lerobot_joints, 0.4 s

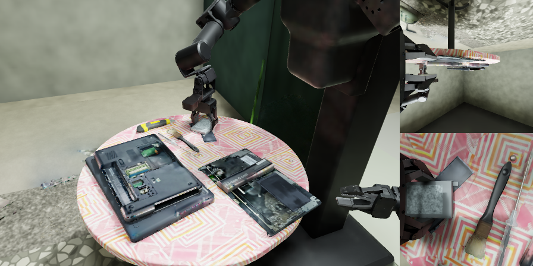R joints -21 -55 53 -109 -76 73 -29, 239 -265 13, 0 -1 -100, 62 -78 0, 72. L joints 16 50 -88 -70 146 -27 -94, 22 273 35, 86 -52 0, 1 0 100, 31. Camera 618 703 636, -29 -79 -54, -94 35 0
{"right_j1.pos": -20.7, "right_j2.pos": -55.1, "right_j3.pos": 53.4, "right_j4.pos": -109.4, "right_j5.pos": -75.7, "right_j6.pos": 72.8, "right_j7.pos": -28.7, "right_grip.pos": 68, "left_j1.pos": 16.0, "left_j2.pos": 50.1, "left_j3.pos": -88.0, "left_j4.pos": -70.2, "left_j5.pos": 146.0, "left_j6.pos": -27.1, "left_j7.pos": -94.4, "left_grip.pos": 29}

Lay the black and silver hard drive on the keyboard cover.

{"right_j1.pos": -18.7, "right_j2.pos": -45.1, "right_j3.pos": 47.3, "right_j4.pos": -106.9, "right_j5.pos": -99.6, "right_j6.pos": 75.3, "right_j7.pos": -58.0, "right_grip.pos": 55, "left_j1.pos": 16.0, "left_j2.pos": 50.1, "left_j3.pos": -88.0, "left_j4.pos": -70.2, "left_j5.pos": 146.0, "left_j6.pos": -27.1, "left_j7.pos": -94.4, "left_grip.pos": 28}
